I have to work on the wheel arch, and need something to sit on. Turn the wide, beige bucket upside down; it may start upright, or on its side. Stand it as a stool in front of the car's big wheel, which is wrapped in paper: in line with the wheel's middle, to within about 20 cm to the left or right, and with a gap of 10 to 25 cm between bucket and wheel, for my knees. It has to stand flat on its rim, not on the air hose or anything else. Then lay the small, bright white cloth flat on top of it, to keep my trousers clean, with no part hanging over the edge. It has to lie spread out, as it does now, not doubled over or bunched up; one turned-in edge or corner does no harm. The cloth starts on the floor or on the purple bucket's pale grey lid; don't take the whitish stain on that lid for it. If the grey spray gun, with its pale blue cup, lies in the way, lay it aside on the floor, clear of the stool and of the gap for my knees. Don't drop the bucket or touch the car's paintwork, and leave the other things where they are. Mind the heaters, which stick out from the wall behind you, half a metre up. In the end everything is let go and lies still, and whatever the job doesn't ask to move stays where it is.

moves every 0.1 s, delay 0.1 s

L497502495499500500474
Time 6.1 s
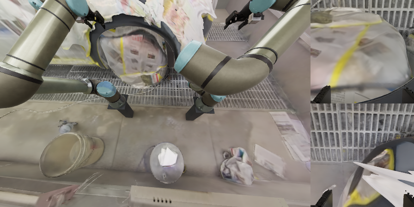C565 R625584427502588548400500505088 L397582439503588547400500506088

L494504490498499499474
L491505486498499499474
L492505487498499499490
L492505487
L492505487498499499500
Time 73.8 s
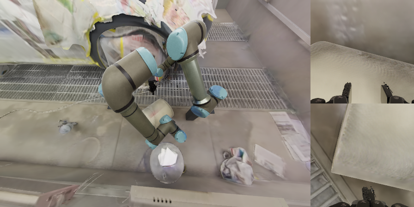C565 R488722382507587451437466430000 L522720294483590541437522426040

R490513495 L510513504
R490512495 L509513503500499501500
R491512494499499500500 L511513503
R491512495 L510513503500499502500
R491512495499498500500 L508513504
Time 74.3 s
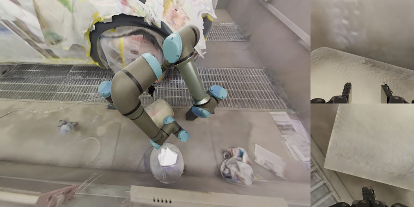C565 R483727380508586450438465430000 L527725295481589541437521425040

R491512495 L508514503
R491512495499498500500 L507514503501500501500
R492511495 L508514502
R492510495 L506513503
R494509495499499500500 L506512503500499501500
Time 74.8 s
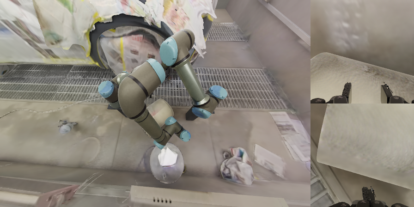C565 R480732378509586449440464429000 L530732296479589541436520425040

R494509496 L506510502
R495508497 L505509502
R496506497 L503507502
R496505497499500500500 L503506501501500500500
R496505497 L503506501
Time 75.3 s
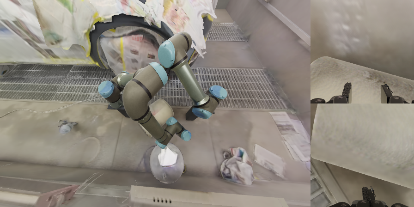C565 R477736377509585448440463429000 L532736297478588541437519425040

R496506497 L502507501
R497506498 L502506501
R496505498500499500500 L502506501
R497504498 L502505501
R497504498 L502505501500500501500
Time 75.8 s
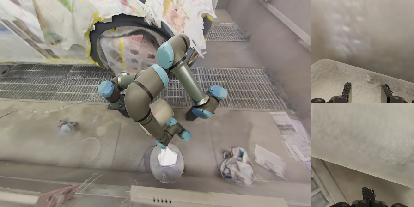C565 R476738376509585448441463429000 L533738297478588542437520425040

R498504498 L502504501
R498504499 L501504501
R498503498 L501503501
R498503499499500500500 L501503501
R498503499 L502503501
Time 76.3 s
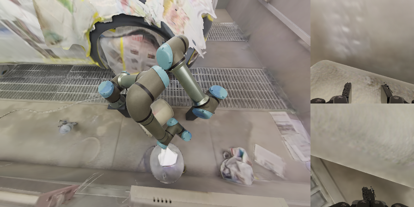C565 R475739375510585448441463428000 L533740298477588542437520425040

R499503499 L501503501
R499503499 L501503501
R498502499 L501503500
R498502499 L502503501501500500500
R498502498 L502503501
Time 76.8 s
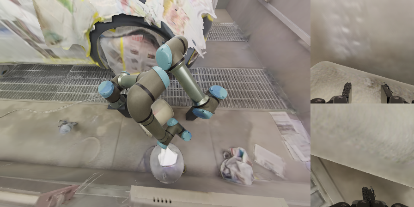C565 R474740375510584447441462429000 L534741298477588542437520425040

R498503498 L501503501
R498503499500499500500 L501503501
R498503499 L501503500
R499502499 L501502500
hold
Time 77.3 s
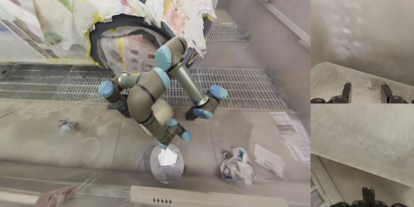C565 R473741374510584447442462428000 L534742298477587543437520425040

hold
hold
R501506498 L498505501500500500461
R503511496 L495510502500500500461
R504515494 L493514502500500500461
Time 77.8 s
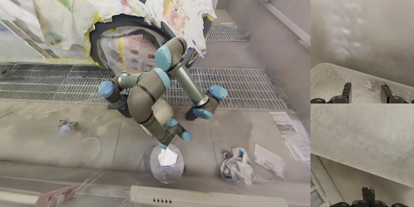C565 R474742374510584447442462428000 L534743298477587543437520425032

R505515493 L492514502500500500477
R504512494 L493511502500500500493
R504511494 L492510503
R504509494 L492509503
R504509494 L492509503
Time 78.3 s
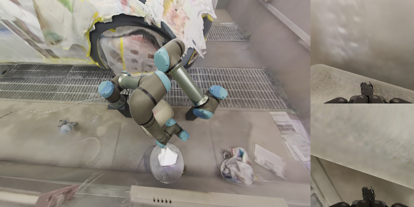C565 R475748371510584447442462428000 L531748299478588543437520425000

R504508494 L494507502
R504508495 L494507502
R504507495 L495506502
R503505496 L494505503
R503504495499501500500 L495504503
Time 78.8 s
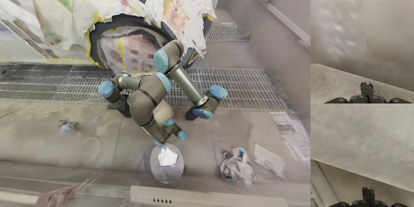C565 R477751369510584447442462428000 L529751300478588543437520425000

R503504495 L494504503
R504504496 L495504502
R503503497 L495503502
R503503497 L496503502
R502502497 L497502502
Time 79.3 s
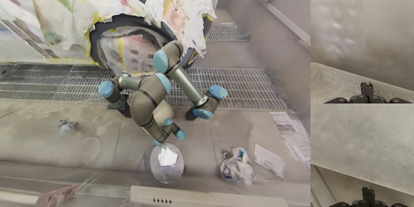C565 R478753368510584447441461429000 L527753301478588543437520425000

R503502497 L497502502
R502501497 L497501502
R502501497 L496501503
R502501498 L497501502
R503501497 L497501502
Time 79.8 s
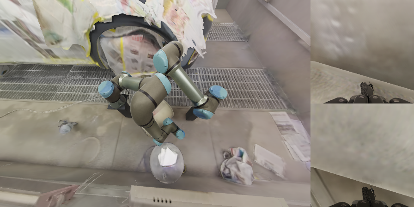C565 R478753367510584447441461429000 L526753302477588543437520425000

R502501498 L498501502
R502501498 L497501502
R502501498 L498500502
R502501497 L497500502
R502501497 L497500503
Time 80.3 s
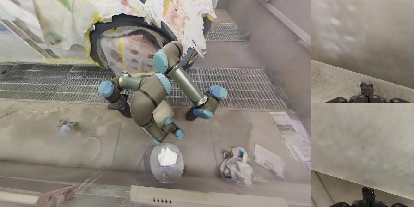C565 R479754366510584447441461429000 L525754303477588543437520425000

R502500497 L498500502
R503500497 L498499502
R502500497
hold
hold
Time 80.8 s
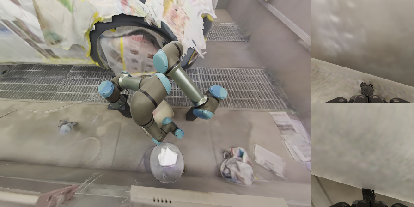C565 R480754365510584446441461429000 L524754304477587543437520425000

hold
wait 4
L500500501
R501500499 L499500501
L499500502
R502500499 L498500502
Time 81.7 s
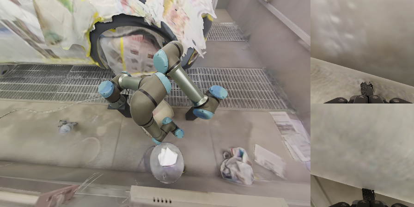C565 R480754365509584446441461429000 L524754304477588543437520425000

R502500498 L498501503
R502500498 L497501503
R502501498 L497501503
R502501498 L497501503
R502501498 L497501503
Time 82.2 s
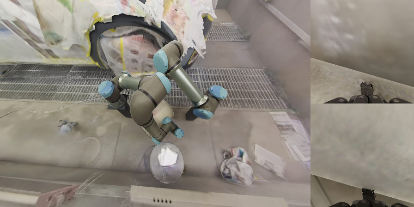C565 R480754365509584447441461429000 L524753304478588542437520425000

R502501498 L497500503
R502501497 L497500503
R502501497 L497501503
R502501498 L498501503
R503501498 L498501503
R503497497 L497498503
R503494497 L497494504
R503489498 L497489504
R503486498 L496486504501501502500
R503481499 L496481505
R503478500500501500500 L496478506
R504476502 L496475507500501502500
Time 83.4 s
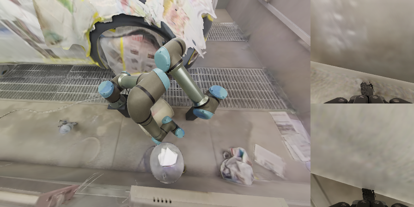C565 R480747365509584447441461429000 L524747304478588542436520426000

R504475503499502500500 L495475508499501503500
R503475504 L494474508499501503500
R504475504 L494475508499501503500
R504475505499501500500 L494475509499502503500
R504475506499502500500 L494475510499502503500
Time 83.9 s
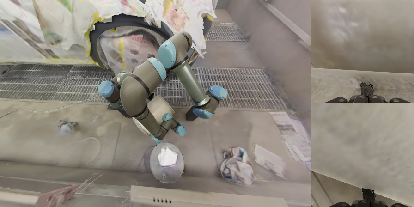C565 R481736368507584447440461430000 L523735306476588540434516426000

R504475506498503500500 L494474510499502503500
R504475506 L494474510500502503500
R504475507499502500500 L494475510499502504500
R504476507499502500500 L493476510500502504500
R504478507 L494478510499502503500
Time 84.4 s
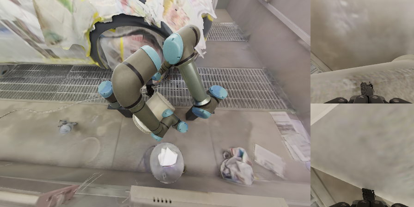C565 R481724372504584446438460433000 L522723308474588539431511428000

R504480507498502499500 L494479510500502502500
R503481507499502500500 L494481511500502502500
R504482508 L493482511500502503500
R503483507500502499500 L494484510501502501500
R504485506500502497500 L495485509501502500500
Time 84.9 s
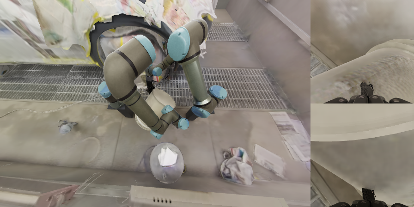C565 R482715376502584445436459435000 L520714311473588538429508431000

R503487506502502495500 L495487510504502497500
R504489506503502494500 L495489509505502496500
R503491505504501492500 L495492508506502493500
R504492503504501491500 L496495507506501492500
R503496502504501491500 L497498507506501492500
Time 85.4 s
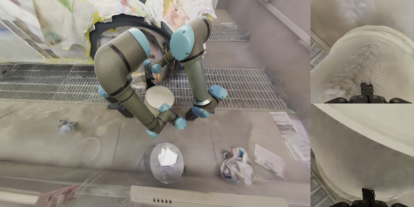C565 R483709380507586449431467435000 L519709314481588543427517433000

R503498500504501493500 L498499506505500494500
R502499499503501493500 L498500505505501495500
R502500498502500495500 L498500504504500497500
R502500499502500495500 L497501504504500496500
R503502499502500494500 L498501504504500495500
